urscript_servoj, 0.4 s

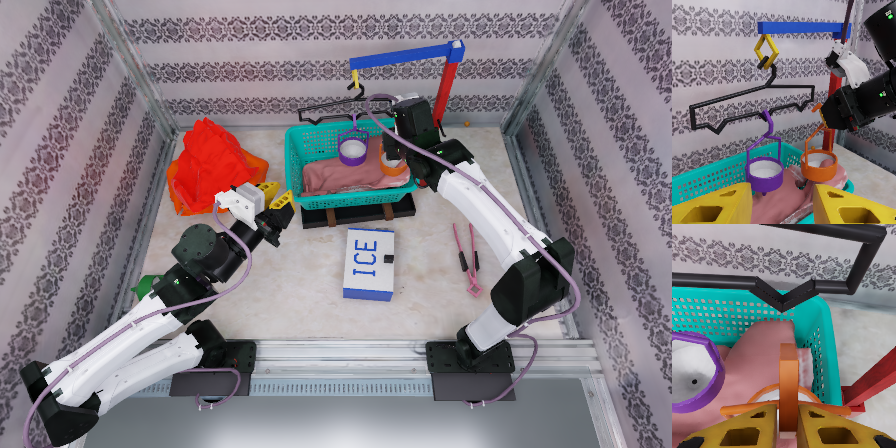R joints 27 92 90 -34 18 9, 437 -137 303, 82 7 -57, 12 -99 5, 7. L joints -47 40 38 8 -11 -2, 231 107 374, 81 -58 10, -58 -81 5, 26. Camera -164 -4 945, 50 2 -87, 0 -100 -2
servoj([0.4769, 1.6072, 1.5634, -0.5916, 0.3136, 0.1585]) # right
rq_move(236) # right
servoj([-0.8268, 0.6920, 0.6634, 0.1372, -0.1858, -0.0345]) # left
rq_move(185) # left

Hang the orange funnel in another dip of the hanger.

servoj([0.4738, 1.6097, 1.5743, -0.5254, 0.2910, 0.1700]) # right
rq_move(255) # right
rq_move(186) # left
